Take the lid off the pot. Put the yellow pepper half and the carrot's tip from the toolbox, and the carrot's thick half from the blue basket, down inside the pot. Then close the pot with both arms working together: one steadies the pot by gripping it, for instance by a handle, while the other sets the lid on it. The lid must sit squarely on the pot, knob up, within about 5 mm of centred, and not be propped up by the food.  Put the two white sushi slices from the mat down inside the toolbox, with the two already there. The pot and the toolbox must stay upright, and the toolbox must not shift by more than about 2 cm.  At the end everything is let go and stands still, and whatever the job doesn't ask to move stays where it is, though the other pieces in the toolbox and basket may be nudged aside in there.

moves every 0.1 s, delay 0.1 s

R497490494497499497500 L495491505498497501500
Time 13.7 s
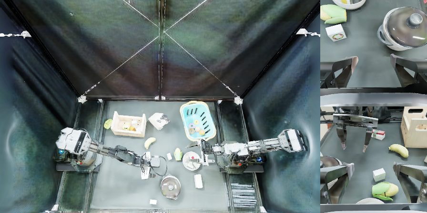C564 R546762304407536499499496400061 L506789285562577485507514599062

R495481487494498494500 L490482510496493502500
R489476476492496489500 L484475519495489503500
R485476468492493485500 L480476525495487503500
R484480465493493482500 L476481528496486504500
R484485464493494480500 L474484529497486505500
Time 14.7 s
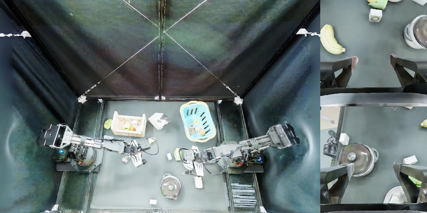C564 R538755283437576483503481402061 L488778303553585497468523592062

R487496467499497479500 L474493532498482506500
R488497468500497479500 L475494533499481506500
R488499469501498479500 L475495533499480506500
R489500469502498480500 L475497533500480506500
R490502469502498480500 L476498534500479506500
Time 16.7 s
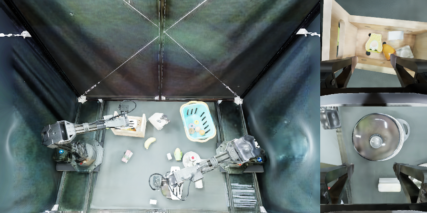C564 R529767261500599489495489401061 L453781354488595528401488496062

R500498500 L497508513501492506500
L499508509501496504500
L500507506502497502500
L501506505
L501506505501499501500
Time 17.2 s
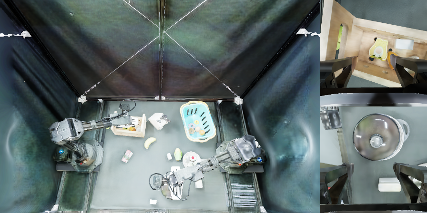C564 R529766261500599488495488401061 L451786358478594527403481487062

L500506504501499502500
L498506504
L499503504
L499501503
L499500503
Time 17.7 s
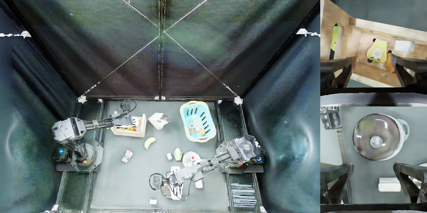C564 R529766261500599488495488401061 L452788358477593527403480487062

L498500503
L499500502
L499500502
hold
hold
hold
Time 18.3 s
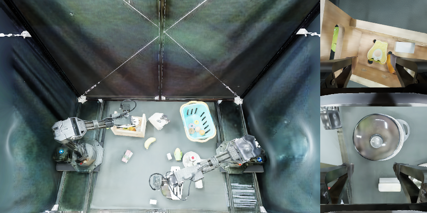C564 R529766261500599488495488401061 L451788359476593528403479486062

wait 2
R497509499 L501510502500499500500
R494518498 L501521503
R491529498 L501526502
R492536499 L499524502
R496529500501499497500 L499516501
R498527501501499497500 L498513500
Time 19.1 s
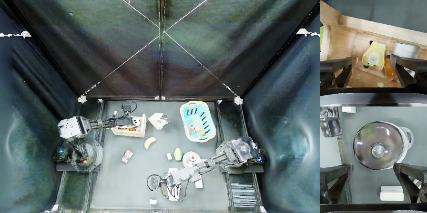C564 R525772260497599487495487401061 L452796360476593528403480485062

R500528502501500497500 L498512500
R500527502 L498512500500500500500
R502526503501500497500 L498512500500500497500
R502522503 L497513499500501496500
R503520503 L495514499499501497500
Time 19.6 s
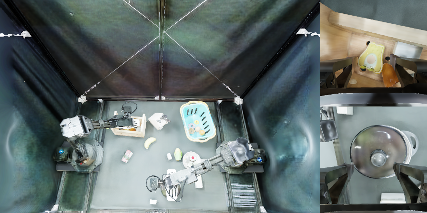C564 R524780259498599488495488401061 L453800361479593529403482486061

R503516504 L495511499
R504515504 L495509499
R504516504 L495509498
R503518504 L495508498
R503517503 L494509498
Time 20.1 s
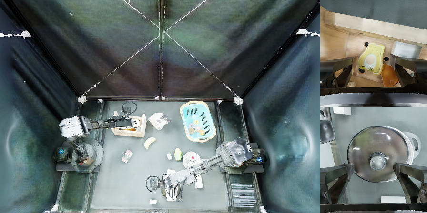C564 R524783259498599488495488401061 L453801361482594530402485488060

R503514503 L495508498
R504511504 L495508498
R504510504 L494508498
R504510504 L494508498
R504510504 L494508498
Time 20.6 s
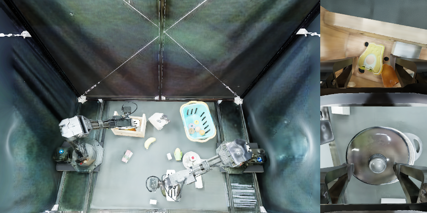C564 R524785259498599488495488401061 L453801361482594530402485488060

R503506502 L494508498
R502504502 L495508499
R501502502 L495508498
L495508498
L495508498
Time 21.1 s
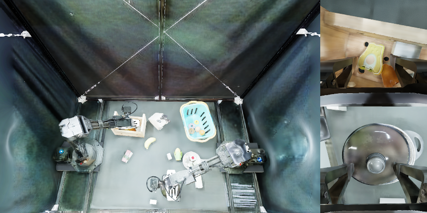C564 R525787260500599488495488401061 L453801361482594530402485488060

L495508498
L495508498
R499500501500500500460 L494506498
R499500501500500500460 L494503498
R499500501500500500460 L495504498
R500500500500500500472 L494504498
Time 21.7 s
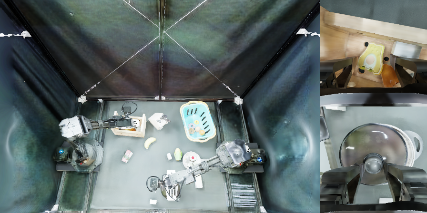C564 R525787260501599488495488401027 L453801361482594530402485488060

R500499499500500500474 L493504499499498500460
R500500500500500500474 L493505498499498500460
R500499499500500500474 L494505497498497500460
L497504496498498500460
L497504497498499501460
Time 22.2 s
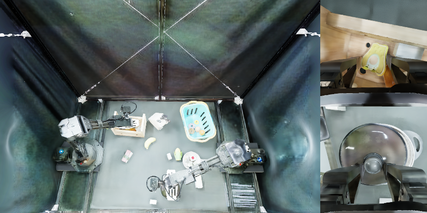C564 R525787260501599488495488401026 L452801362482594530402485487046

L497504497498499501460
L496505497
L497504497
L497504497
L496504497
L497505497
L497505496
L497505497
L496504497
L497504497
L496504497
L497504497
R501488499501499501490 L497504497
R503476498 L496504497
R512469494502498501490 L497504497
R520465489502497502490 L497504497
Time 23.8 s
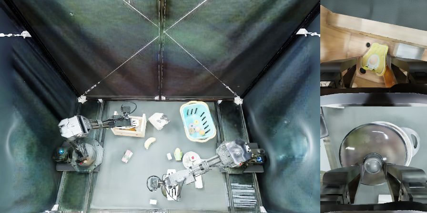C564 R526784261502599490495490401026 L452801362482594530402486487046

R527469485502497503490 L497504497
R533475483503497502490 L497504497
R537484484503497501490 L497504497
R539491483504497500490 L497504497
R538499484504497501490 L497504497
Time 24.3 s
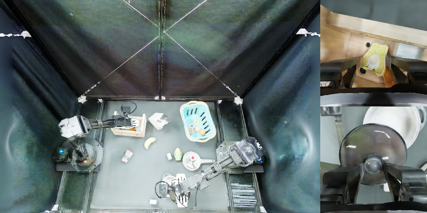C564 R538774254501600494497494400026 L452801362482594530402486487046

R538504483504497501490 L497504497
R533510485503497501490 L497504497
R529515487503497500490 L498504497
R518522493502498500490 L498504497
R510526497 L497504497
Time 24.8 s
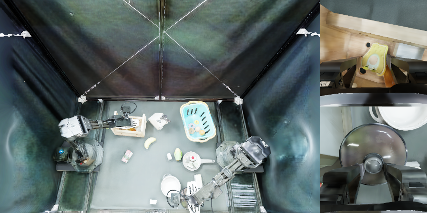C564 R551777246501600499500499400026 L452801362482594530402486487046

R505531501 L497504497
R504535502 L498504497
R504535501 L497504497
R504535502 L497504497
R504531502 L497504497
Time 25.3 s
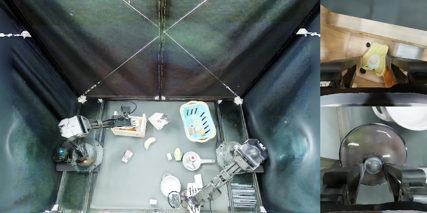C564 R552789246500600498501498400026 L452801362482594530402486487046

R505528502 L497504497
R505524503 L499492495
R505521502 L501480493
R505514502 L505467491
R505509503 L510459492
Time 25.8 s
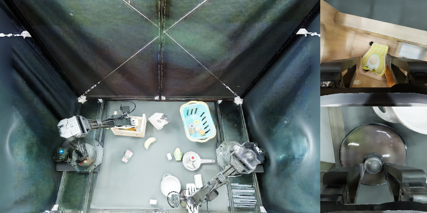C564 R552798245500600498501498400026 L451798361479594527403483485046

R505505503 L512456491
R505505503 L512456490500502498490
R505505503 L515458485499503497490
R505505503 L517461481498504497490
R504504502 L520467474497504497490
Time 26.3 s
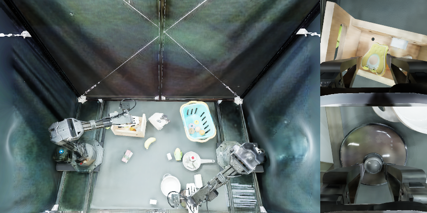C564 R553799246500600499501499400026 L454781357480594526403483485046

R502502500 L523471470497504497490
R502501500501499500519 L524477465497505497490
R501500500501499500519 L525481464497504496490
R500500500500500500515 L525485463497504496490
L525487462497504496490
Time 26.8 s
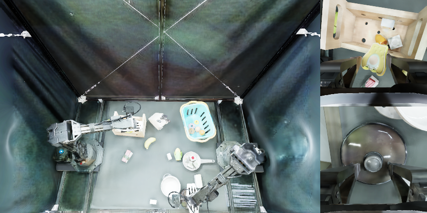C564 R553800246500600500502500400043 L462772344483596523402485490046

R500488500 L525490461497504497490
R500475500 L524493461496504497490
R499463504499498501500 L524495461496504497490
R498456507497495502500 L524496460496504497490
R499458516496493501500 L525497460496504498490
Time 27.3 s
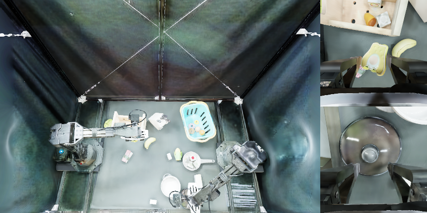C564 R556794248503600501504501400044 L472769329487597519401488494046

R500463525496493500500 L525497460496503498490
R502470532497494500500 L525498461497503498490
R506475536497494499500 L525499461497504497490
R507477537497493499500 L525500461496504497490
R508479538497493499500 L526500460496504497490
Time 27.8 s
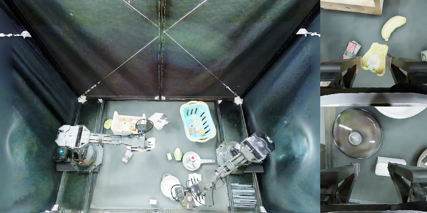C564 R558781259504600498517497402044 L482770313490598515401490498046

R508481538497493499500 L526501461496504497490
R508482538497493500500 L526501461496504497490
R509483539497494499500 L526502461496504497490
R509484539497494499500 L527501462496504497490
R509485539497494499500 L527503462496504497490
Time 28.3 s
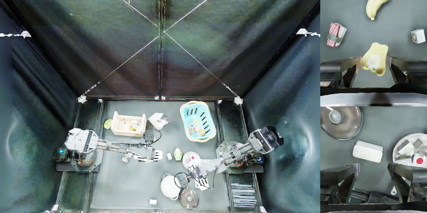C564 R562774275506600495530493405044 L493772298493599510400492502046

R510486539497493499500 L527503462496504497490
R509488539497493499500 L526504462496503497490
R509489539497493499500 L527503462496504496490
R509490539496494499500 L527504462496504496490
R509491539496494499500 L527505463496504497490
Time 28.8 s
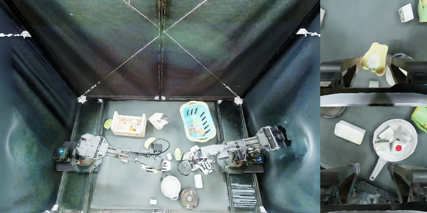C564 R566768292509599492543489410044 L504776285496600506400495506046

R509492540496494499500 L527504462496504496490
R509493539497494499500 L526505462496504496490
R509495539497494498500 L525506463496504496490
R509495539497493499500 L526506463496504496490
R507495541496494500500 L525509464495504496490
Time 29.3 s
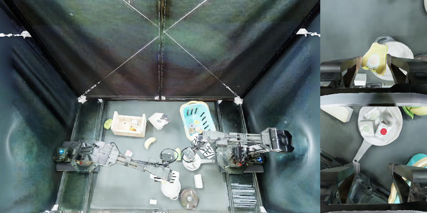C564 R571766309512599488553484417044 L516782272499600502401498510046

R506496541496494500500 L524510464495504496490
R505496542497494500500 L520516470496503496490
R505498542497493499500 L515521474496503496490
R505500541496493499500 L509523482497503496490
R505502542496494500500 L506524487498502497490
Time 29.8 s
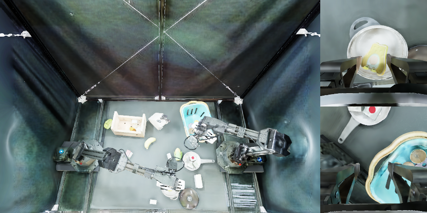C564 R575765328515598485564478427044 L524795261502600498401502513046

R506505542497494500500 L502513491498502498490
R506508541497493500500 L499503492
R506515537497493500500 L499495492
R506520534496494500500 L499493492
R504514523498496501500 L499493492
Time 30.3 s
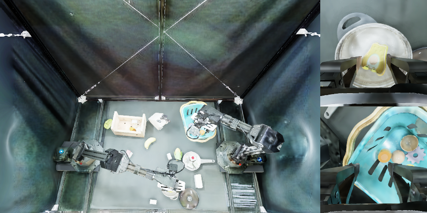C564 R579771343519596481573474436044 L525800261502600497401503513046

R503516514498497501500 L499493493
R502519509498496501500 L499494494
R504521506497496500500 L500493496
R505517505497498499500 L500493498
R505514502 L501493499
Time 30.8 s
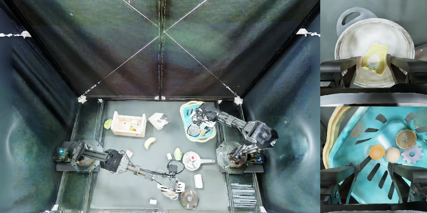C564 R579777347518596481576474441044 L524800259502600497401502514046

R504513500498499500500 L501494499
R504512499 L501495499
R503511499 L501497500
R504510500 L501498499
R504510499
